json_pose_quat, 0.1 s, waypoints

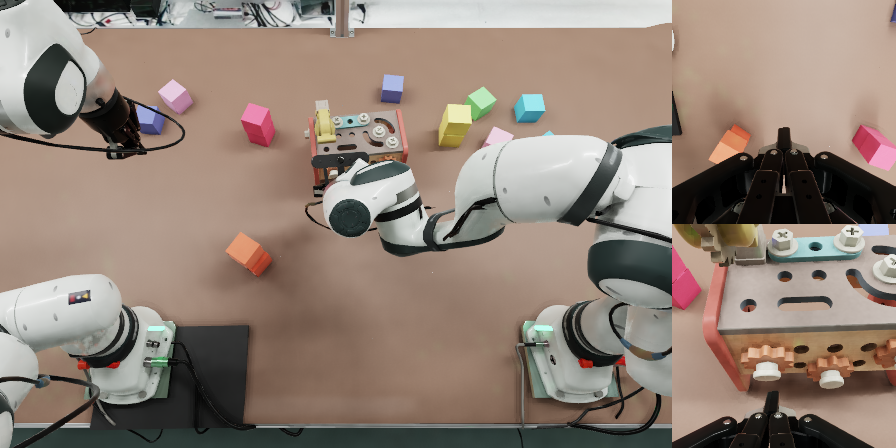R 359 23 124, 58 5 -81, 9 -100 0, 1. L 330 422 341, 0 0 -100, 100 1 0, 1. Camera -87 27 1040, 35 0 -94, 0 -100 0
{"right": {"position": [0.359, 0.023, 0.124], "rotation": [0.014, -0.950, -0.045, -0.308], "gripper": 0.001}, "left": {"position": [0.330, 0.422, 0.341], "rotation": [0.001, -0.703, -0.712, 0.000], "gripper": 0.001}}

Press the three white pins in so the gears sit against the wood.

{"right": {"position": [0.364, 0.029, 0.118], "rotation": [0.013, -0.949, -0.045, -0.311], "gripper": 0.000}, "left": {"position": [0.331, 0.422, 0.341], "rotation": [0.002, -0.702, -0.712, 0.002], "gripper": 0.000}}
